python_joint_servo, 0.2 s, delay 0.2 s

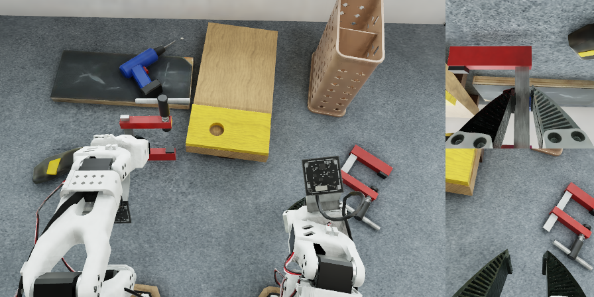R joints 2 -91 72 68 -71, 145 -146 101, 65 -12 -75, 8 -97 23, 24. L joints -8 -20 48 25 93, 231 136 70, 60 2 -80, -6 100 -2, 11. Camera 3 5 560, 42 -3 -91, 3 -100 5
right.servo_j([0.041, -1.595, 1.260, 1.179, -1.238])
right.gripper.move(0.024)
left.servo_j([-0.134, -0.348, 0.840, 0.438, 1.622])
left.gripper.move(0.011)

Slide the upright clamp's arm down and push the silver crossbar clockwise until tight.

right.servo_j([-0.226, -1.179, 0.837, 1.211, -1.476])
right.gripper.move(0.000)
left.servo_j([-0.103, -0.100, 0.981, -0.159, 1.611])
left.gripper.move(0.000)
